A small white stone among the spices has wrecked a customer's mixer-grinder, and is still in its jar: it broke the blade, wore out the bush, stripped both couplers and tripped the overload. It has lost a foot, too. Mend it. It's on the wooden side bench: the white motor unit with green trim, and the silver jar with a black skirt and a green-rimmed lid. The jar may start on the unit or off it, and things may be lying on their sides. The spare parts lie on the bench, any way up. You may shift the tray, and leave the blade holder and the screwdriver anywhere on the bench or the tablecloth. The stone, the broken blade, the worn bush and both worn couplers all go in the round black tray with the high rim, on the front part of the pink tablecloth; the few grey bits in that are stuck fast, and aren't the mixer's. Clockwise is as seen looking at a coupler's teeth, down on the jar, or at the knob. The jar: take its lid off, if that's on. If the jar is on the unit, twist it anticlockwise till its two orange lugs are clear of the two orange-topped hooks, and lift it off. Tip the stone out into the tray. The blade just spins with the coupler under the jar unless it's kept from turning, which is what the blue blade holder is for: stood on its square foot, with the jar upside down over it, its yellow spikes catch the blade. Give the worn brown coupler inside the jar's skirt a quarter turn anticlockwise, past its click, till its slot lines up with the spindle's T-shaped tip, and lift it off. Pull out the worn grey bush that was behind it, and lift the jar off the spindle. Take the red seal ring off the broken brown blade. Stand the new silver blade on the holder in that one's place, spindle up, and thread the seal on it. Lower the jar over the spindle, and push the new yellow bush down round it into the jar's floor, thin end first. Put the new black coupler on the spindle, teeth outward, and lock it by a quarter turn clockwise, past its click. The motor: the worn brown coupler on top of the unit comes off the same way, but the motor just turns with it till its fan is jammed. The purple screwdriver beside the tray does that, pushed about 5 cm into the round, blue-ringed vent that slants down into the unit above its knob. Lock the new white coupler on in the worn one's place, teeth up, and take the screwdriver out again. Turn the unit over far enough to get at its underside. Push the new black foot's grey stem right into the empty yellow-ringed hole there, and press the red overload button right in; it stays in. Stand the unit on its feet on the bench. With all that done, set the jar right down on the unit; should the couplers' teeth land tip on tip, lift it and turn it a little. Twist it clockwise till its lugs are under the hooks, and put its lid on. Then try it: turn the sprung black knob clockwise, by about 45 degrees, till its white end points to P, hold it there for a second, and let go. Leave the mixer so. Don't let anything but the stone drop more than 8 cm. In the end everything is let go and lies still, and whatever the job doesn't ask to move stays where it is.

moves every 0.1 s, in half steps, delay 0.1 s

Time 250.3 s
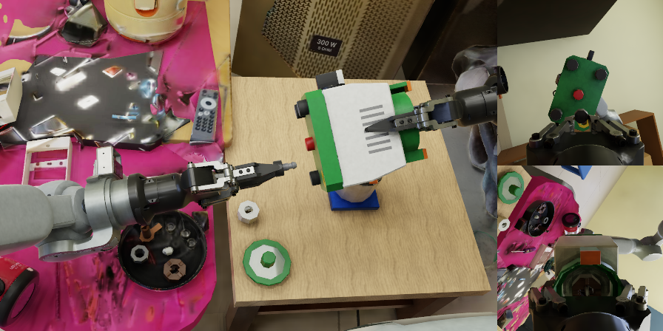C558 R556647353405526484486417447080e676584301 L532655342595474516478405479020e418607287

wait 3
L505500485
L508498473
L510498469
L508500473
L505502480
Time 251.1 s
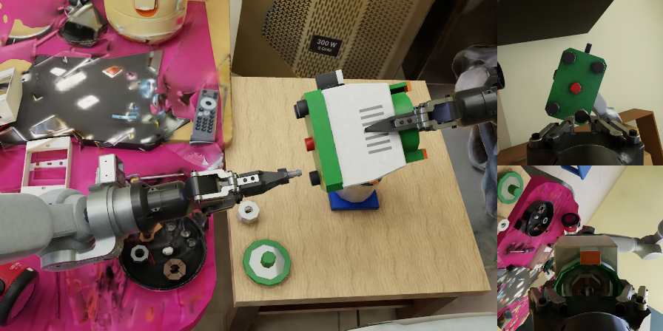C558 R556647353405526484486417447080e676584301 L534654337595474516478405478020e417607285

L508502488
L510502493
L511500494498498499490
L513500495
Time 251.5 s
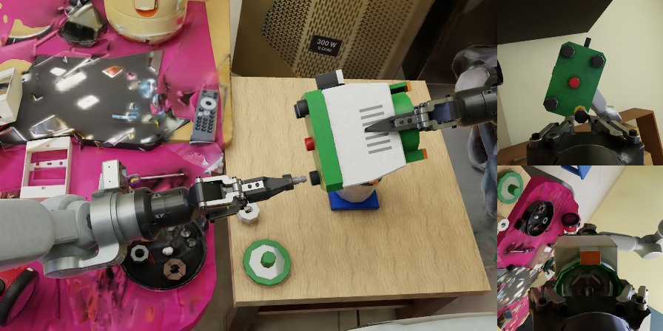C558 R556646353405526484486417447080e676584301 L536654336595474517478405478020e417607284

L514500493
L511500494
L506500496
L503502497
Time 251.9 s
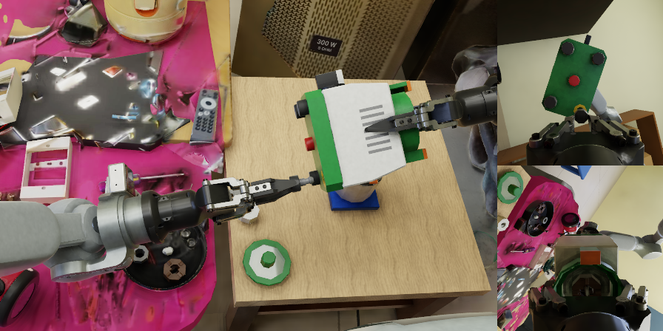C558 R556646353405526484486417447080e676584301 L537653335595474517478405478020e417607285

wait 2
L513498501
L523496502
L524492500
L522494501
